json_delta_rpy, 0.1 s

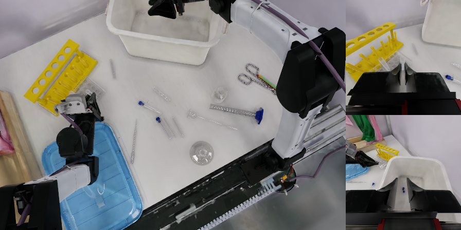R 541 -171 215, 48 85 -19, 87 -50 -3, 27. L 456 113 55, 91 -41 -11, -41 -91 0, 10. Camera 141 -27 741, 19 -9 -98, -47 -88 -1

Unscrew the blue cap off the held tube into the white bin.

{"right": {"grip": 0.35}, "left": {"position": {"x": 0.1, "y": 0.0, "z": -0.9}, "grip": 0.29}}
